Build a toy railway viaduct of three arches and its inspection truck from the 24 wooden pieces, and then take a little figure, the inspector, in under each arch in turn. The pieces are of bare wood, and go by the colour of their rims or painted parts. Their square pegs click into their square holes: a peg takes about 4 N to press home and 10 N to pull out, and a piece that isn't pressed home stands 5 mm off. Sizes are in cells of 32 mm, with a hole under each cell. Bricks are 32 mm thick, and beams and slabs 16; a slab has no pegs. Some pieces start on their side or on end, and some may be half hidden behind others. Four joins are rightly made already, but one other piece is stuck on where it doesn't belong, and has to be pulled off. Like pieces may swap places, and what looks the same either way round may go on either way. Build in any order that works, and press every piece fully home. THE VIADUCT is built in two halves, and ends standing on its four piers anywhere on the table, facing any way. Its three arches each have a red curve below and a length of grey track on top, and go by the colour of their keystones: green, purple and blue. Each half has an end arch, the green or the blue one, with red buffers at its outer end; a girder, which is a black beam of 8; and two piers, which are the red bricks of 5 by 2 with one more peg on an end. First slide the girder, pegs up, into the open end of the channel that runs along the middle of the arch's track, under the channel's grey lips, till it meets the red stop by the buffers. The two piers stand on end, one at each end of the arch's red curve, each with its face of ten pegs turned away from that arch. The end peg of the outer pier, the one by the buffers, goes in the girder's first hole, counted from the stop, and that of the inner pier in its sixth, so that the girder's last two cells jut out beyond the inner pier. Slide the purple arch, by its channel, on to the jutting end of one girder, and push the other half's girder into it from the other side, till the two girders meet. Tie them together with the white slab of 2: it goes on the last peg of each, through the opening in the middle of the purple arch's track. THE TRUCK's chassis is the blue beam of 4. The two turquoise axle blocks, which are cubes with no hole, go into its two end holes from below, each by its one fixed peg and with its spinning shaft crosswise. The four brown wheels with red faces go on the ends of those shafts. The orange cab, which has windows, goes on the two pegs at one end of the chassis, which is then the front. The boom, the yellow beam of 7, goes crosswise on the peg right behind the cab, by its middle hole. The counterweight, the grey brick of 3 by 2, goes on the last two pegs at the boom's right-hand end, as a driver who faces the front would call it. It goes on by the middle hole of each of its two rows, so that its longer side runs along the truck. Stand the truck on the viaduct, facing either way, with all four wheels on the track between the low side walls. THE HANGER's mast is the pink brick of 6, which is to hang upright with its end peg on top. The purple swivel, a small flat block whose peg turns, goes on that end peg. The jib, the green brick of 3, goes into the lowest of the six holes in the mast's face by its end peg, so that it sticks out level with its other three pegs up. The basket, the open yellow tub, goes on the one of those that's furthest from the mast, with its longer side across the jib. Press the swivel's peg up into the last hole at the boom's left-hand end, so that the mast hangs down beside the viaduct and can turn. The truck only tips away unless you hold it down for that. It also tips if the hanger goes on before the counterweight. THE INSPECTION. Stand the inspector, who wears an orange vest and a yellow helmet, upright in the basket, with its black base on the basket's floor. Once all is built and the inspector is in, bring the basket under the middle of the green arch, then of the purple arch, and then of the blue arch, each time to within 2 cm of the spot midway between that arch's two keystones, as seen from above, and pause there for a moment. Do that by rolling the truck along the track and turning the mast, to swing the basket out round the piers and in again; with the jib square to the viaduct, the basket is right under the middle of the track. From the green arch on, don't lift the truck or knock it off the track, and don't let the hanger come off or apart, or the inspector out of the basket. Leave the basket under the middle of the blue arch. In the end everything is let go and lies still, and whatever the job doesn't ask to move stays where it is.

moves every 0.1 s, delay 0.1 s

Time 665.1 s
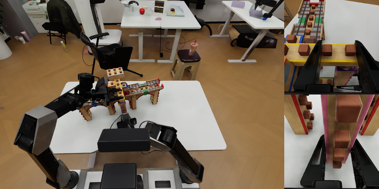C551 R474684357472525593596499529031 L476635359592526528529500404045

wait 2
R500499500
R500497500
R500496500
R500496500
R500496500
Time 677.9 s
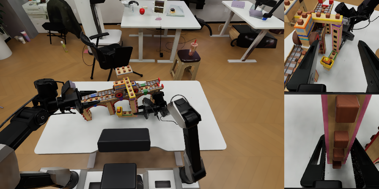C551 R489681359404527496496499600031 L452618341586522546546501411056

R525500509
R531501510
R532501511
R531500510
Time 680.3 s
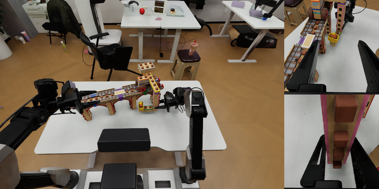C551 R524681371404526494494499600032 L452618341586522546546501411056

R499499498500511500500
R499499497501513500500
R499500495501514499500
R498500495501514499500
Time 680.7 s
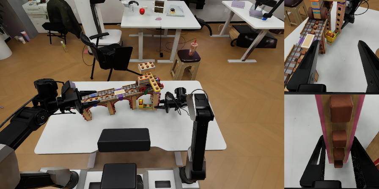C551 R524680372404526511511501599032 L452618341586522546546501411056

R498500495501514499500
R498500496502514500500
R498500496501514500500
R498500496501514499500
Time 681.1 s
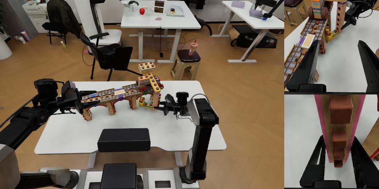C551 R524681372409527531533501595032 L452618341586522546546501411056

R498500497501514499500
R498500497501514500500
R498500497501514500500
R497499497501514500500
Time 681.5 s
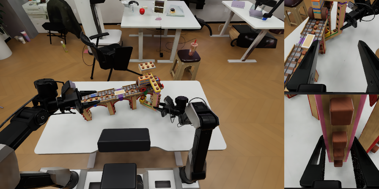C551 R524681372418527550552500585032 L452618341586522546546501411056

R496500496500514500500
R495500496500514500500
R491500495500513499500
R487500494500513499500
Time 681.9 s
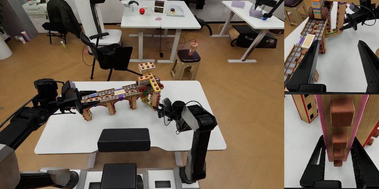C551 R524681372431527568570500571032 L452618341586522546546501411056

R484499493501513500500
R482499492501512500500
R482499492501512500500
R482499493500511500500
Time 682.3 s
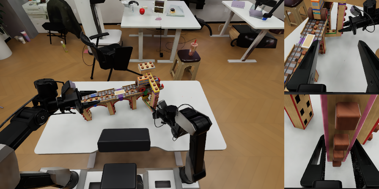C551 R521681372449527581585500553031 L452618341586522546546501411056

R486499494500505500500
R488500495500504499500
R490500496500507499500
R488500496500507500500
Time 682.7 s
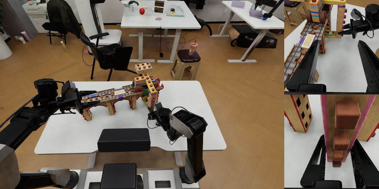C551 R517681370460528587591499542031 L452618341586522546546501411056

R490500496500504500500
R490500496501504500500
R491500497500507500500
R490500497500505500500
